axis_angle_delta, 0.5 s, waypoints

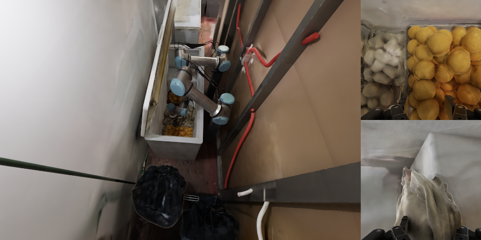R 382 -366 296, -27 -91 -31, 8 30 -95, 61. L 420 325 353, -17 13 -98, 1 99 13, 59. Camera 330 1027 1851, 3 -45 -89, -100 -7 0

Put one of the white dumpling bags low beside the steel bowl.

right position: 0.2 0.5 0.2; rotation: 0.02 -0.99 0.16 0.2; gripper: 0.6
left position: 0.0 0.0 0.0; rotation: 0.32 0.94 0.12 0.1; gripper: 5.9
